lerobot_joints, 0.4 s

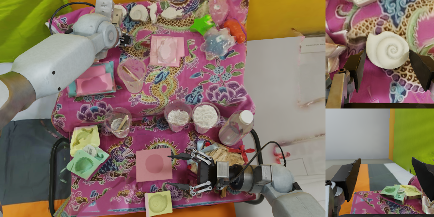R joints -65 55 5 78 47 36 -75, 304 -51 202, 14 96 23, 99 -14 1, 66. L joints -21 -79 85 -44 -121 29 -19, 757 68 127, 50 -13 -86, -25 -97 0, 56. Camera 129 -19 1054, 38 -3 -93, -8 -100 0
{"right_j1.pos": -64.5, "right_j2.pos": 55.0, "right_j3.pos": 5.1, "right_j4.pos": 77.9, "right_j5.pos": 47.0, "right_j6.pos": 35.8, "right_j7.pos": -75.4, "right_grip.pos": 71, "left_j1.pos": -21.1, "left_j2.pos": -78.7, "left_j3.pos": 85.0, "left_j4.pos": -43.8, "left_j5.pos": -120.8, "left_j6.pos": 29.0, "left_j7.pos": -18.7, "left_grip.pos": 61}

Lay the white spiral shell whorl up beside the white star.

{"right_j1.pos": -64.5, "right_j2.pos": 55.0, "right_j3.pos": 5.1, "right_j4.pos": 77.9, "right_j5.pos": 47.0, "right_j6.pos": 35.8, "right_j7.pos": -75.4, "right_grip.pos": 71, "left_j1.pos": -21.3, "left_j2.pos": -78.8, "left_j3.pos": 84.9, "left_j4.pos": -43.9, "left_j5.pos": -121.3, "left_j6.pos": 29.3, "left_j7.pos": -19.5, "left_grip.pos": 75}
